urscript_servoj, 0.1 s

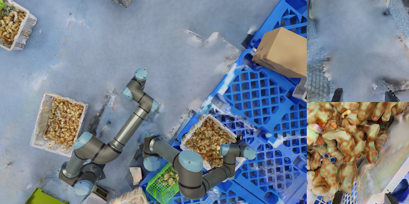R joints -21 -64 105 -141 -96 8, -130 -875 356, -16 -14 -98, 87 -49 -8, 47. L joints 33 -32 41 -71 -99 3, 458 -298 345, -39 32 -87, 81 56 -15, 48. Camera 549 -442 1749, -13 3 -99, -34 -94 1
servoj([-0.3635, -1.1214, 1.8246, -2.4665, -1.6823, 0.1385]) # right
rq_move(117) # right
servoj([0.5742, -0.5537, 0.7240, -1.2473, -1.7348, 0.0530]) # left
rq_move(115) # left

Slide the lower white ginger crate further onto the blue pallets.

servoj([-0.2781, -1.1247, 1.8572, -2.5214, -1.7761, 0.3778]) # right
rq_move(116) # right
rq_move(116) # left
